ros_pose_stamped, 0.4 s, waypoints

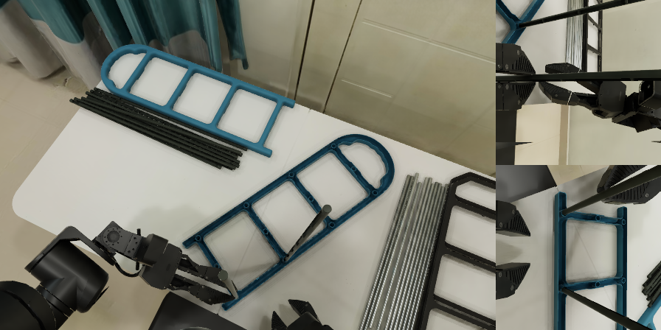R 186 -45 69, 29 50 -81, 86 -50 0, 35. L 170 81 135, 8 -91 -40, -100 -9 0, 9. Camera 150 28 888, 35 16 -92, 42 -91 0
right_pose: {position: {x: 0.1860, y: -0.0449, z: 0.0691}, orientation: {x: -0.826, y: -0.474, z: -0.264, w: 0.151}}
right_gripper: {position: 0.0351}
left_pose: {position: {x: 0.1705, y: 0.0806, z: 0.1354}, orientation: {x: 0.617, y: -0.566, z: 0.402, w: 0.369}}
left_gripper: {position: 0.0093}

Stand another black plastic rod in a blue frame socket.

right_pose: {position: {x: 0.1859, y: -0.0449, z: 0.0690}, orientation: {x: -0.826, y: -0.474, z: -0.264, w: 0.151}}
right_gripper: {position: 0.0348}
left_pose: {position: {x: 0.1707, y: 0.0803, z: 0.1250}, orientation: {x: 0.618, y: -0.566, z: 0.402, w: 0.370}}
left_gripper: {position: 0.0000}
